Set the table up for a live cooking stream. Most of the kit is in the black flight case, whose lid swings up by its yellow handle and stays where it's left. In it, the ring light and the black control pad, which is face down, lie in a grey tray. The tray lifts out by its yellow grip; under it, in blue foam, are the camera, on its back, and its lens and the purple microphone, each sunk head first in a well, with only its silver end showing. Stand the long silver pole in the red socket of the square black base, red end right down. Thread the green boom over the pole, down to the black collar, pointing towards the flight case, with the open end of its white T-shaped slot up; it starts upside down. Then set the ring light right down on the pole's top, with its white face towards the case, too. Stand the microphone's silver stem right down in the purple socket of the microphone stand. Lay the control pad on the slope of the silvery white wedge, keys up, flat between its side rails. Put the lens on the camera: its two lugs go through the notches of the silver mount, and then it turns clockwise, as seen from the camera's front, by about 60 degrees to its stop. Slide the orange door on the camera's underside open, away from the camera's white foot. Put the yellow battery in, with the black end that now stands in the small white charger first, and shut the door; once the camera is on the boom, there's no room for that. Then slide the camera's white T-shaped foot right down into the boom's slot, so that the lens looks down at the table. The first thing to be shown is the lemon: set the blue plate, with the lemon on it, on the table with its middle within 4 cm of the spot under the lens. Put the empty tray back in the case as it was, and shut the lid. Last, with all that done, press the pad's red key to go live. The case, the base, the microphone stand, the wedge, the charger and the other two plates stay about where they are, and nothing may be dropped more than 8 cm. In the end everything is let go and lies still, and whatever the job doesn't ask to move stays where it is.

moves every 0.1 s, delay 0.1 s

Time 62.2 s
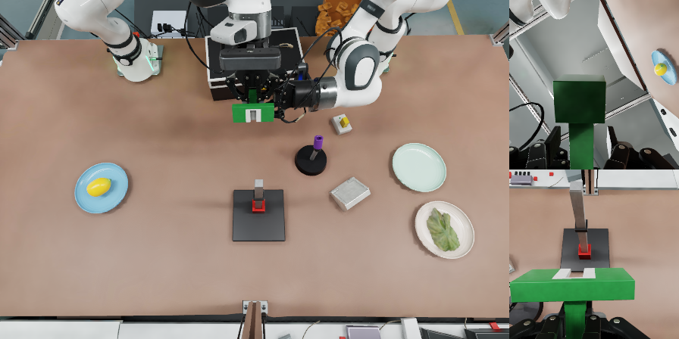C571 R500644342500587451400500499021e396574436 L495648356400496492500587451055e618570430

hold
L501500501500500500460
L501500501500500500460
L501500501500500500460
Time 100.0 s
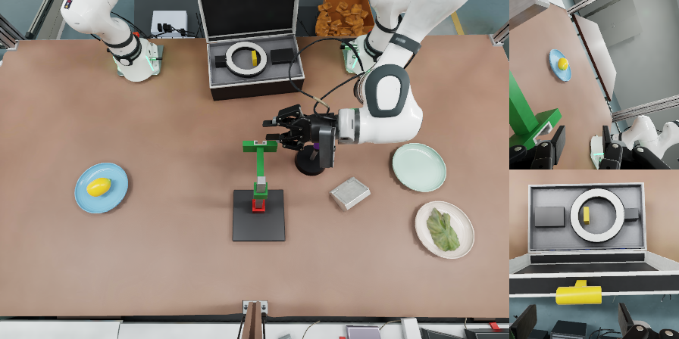C571 R494637497502598480400500490089e381567466 L506651334405528511480412544045e619574420

R503501502 L498499537483506490500
R502501500 L497499540482506489500
L497500543481508488500
L499502536484507490500
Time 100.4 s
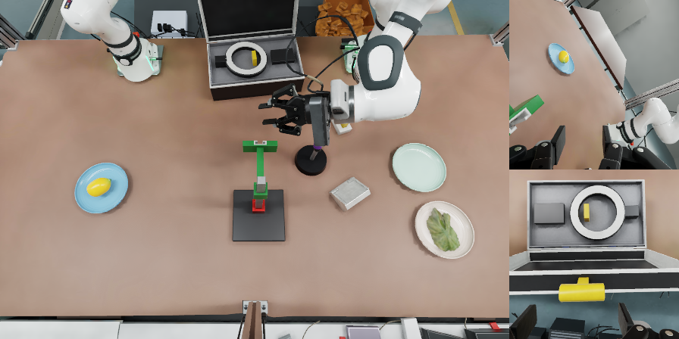C571 R495638498501598482401499490089e382568465 L504648344408536512476421557045e618570429

L498503539483508490500
L498505542481509489500
L499506534484508491500
L498506538483509490500
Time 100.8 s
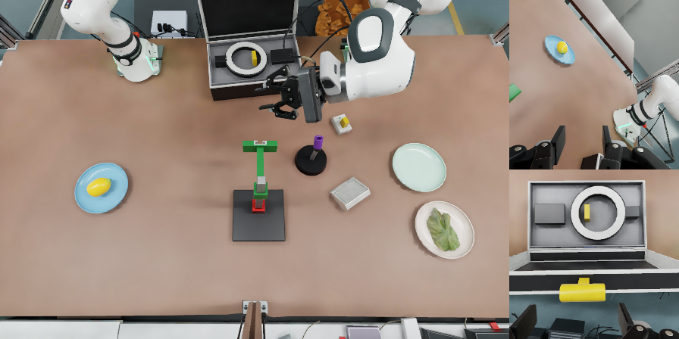C571 R495638498501598481401499489089e383568465 L501647356413547513475434571045e618568440

L498507541482510489500
L499508533484508491500
L498509537483510491500
L499511540482511490500
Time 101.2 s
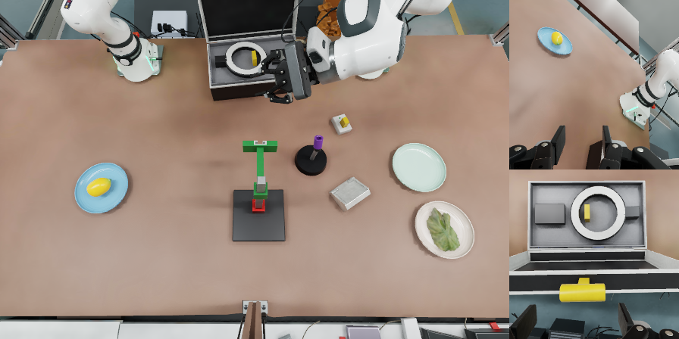C571 R495638498501598481401499489089e383568465 L499647367418555513477446581045e619566448

L500511532485510491500
L499512535484511490500
L498513537483512490500
L499512531486511491500
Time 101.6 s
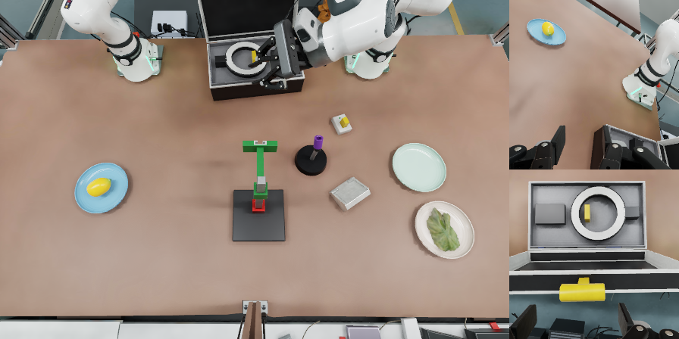C571 R495638498502598481401499489089e382568465 L498649377423562514481457589045e619566454

L498516533485512491500
R500502499 L498520535485513491500
R500502499 L498520531486512492500
R500502499 L498525532486512492500
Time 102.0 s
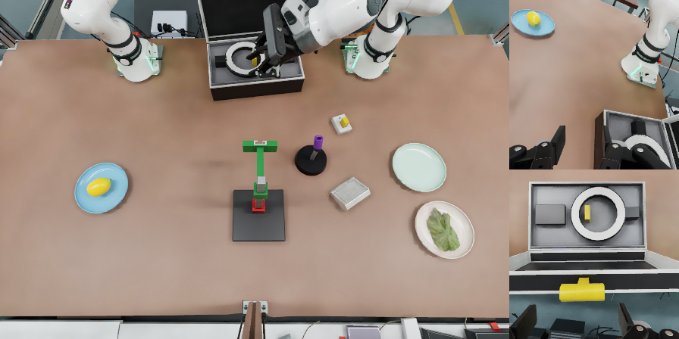C571 R495637498502598481401500489089e382568465 L496653387430570515489469595045e619566459

R499502499 L498529532486513491500
L499528529487512492500
L498530529487513493500
L497533529488513493500
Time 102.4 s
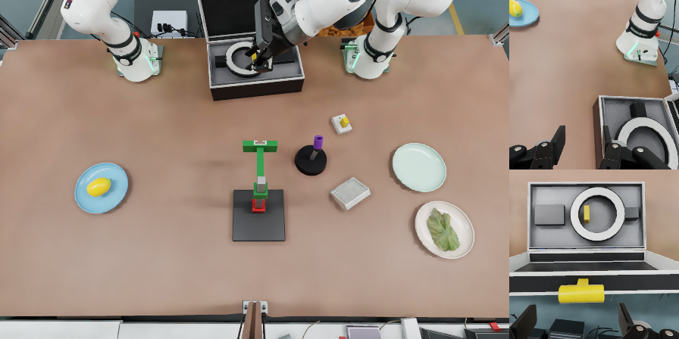C571 R495638498501598481401499489089e382568465 L494660397437576514498480598045e619566461

L497533527489513493500
L496537526489513493500
L494540526490514493500
L492543526491514494500
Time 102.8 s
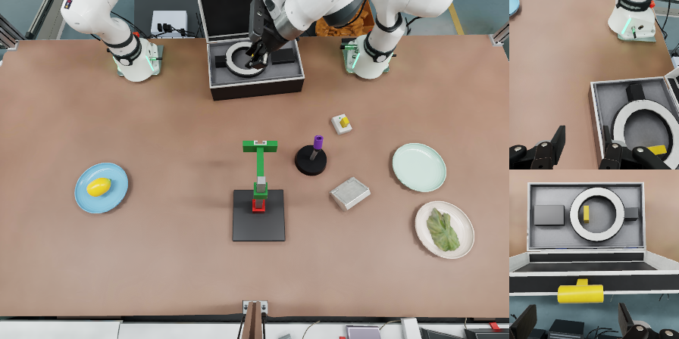C571 R495638498501598480401499489089e382568465 L494669407445583513508490599045e618566461

L490545527491514494500
L489546527492514494500
L489544527493514494500
L490534521495511496500
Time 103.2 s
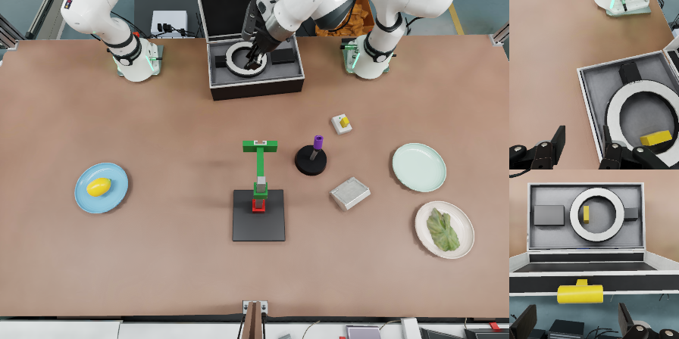C571 R495638497501598480401499489089e382568465 L493680414452587512519497598045e615567457

R502500501 L490528519496509497500
R502500501 L490524516496507498500
L491522516497506498500
L492519515497506498500
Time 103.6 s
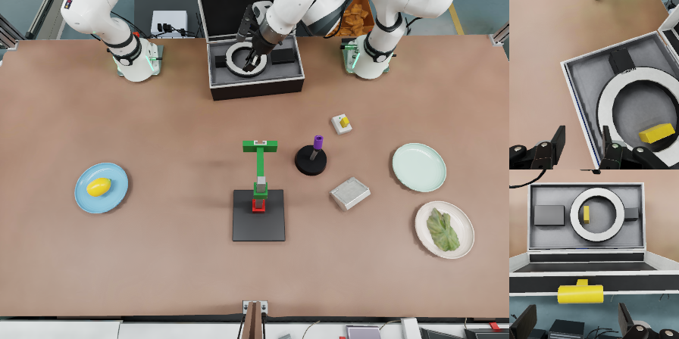C571 R495638498502598480401499489089e382568465 L492689419457589512527501596045e611568451

L492517514498505498500
L492514511498504499500
L492512510498503499500
L493511510498503500500
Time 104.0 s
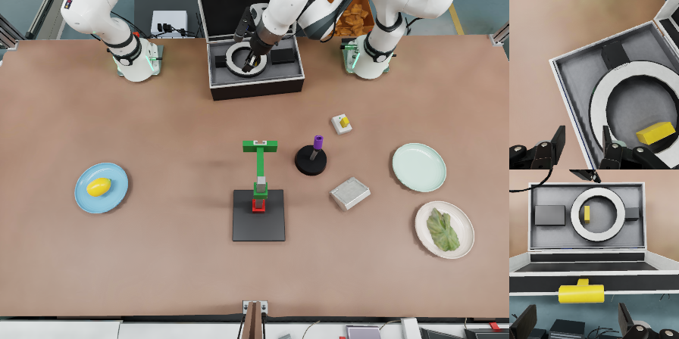C571 R495638498502598480401500489089e382568465 L491693422459591511531502595045e609568447

L493510510498503500500
L494510509498504500500
L494508507499503500500
L494506505
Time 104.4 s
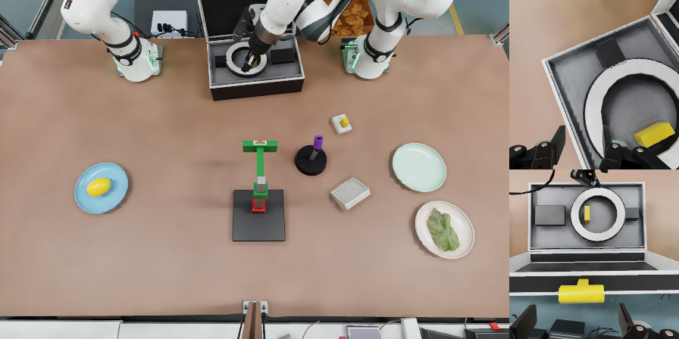C571 R495638498502598481401500489089e382568465 L491695424461591511534503594045e608569445

L494504503
L494503502
L494502502
L494502503
